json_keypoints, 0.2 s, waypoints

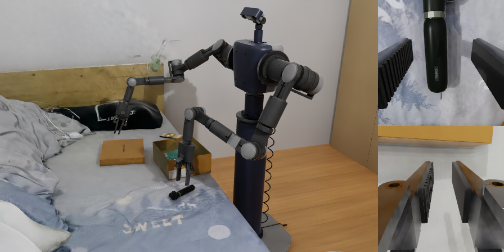R 674 -547 82, 37 13 -92, 92 -19 34, 18. L 482 198 70, 14 6 -99, 40 -92 0, 56. Camera 982 1679 926, -32 -88 -34, -94 34 0
{"right": {"points": [629.5, -562.5, 193.0, 656.2, -543.7, 76.0, 691.2, -550.9, 89.0]}, "left": {"points": [465.3, 190.6, 189.0, 496.6, 163.4, 70.2, 466.6, 232.7, 70.4]}}

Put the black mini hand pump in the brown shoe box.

{"right": {"points": [629.5, -562.6, 192.9, 655.5, -543.8, 75.7, 691.6, -551.2, 89.1]}, "left": {"points": [466.6, 198.9, 181.6, 499.1, 171.7, 63.0, 467.7, 241.5, 63.1]}}
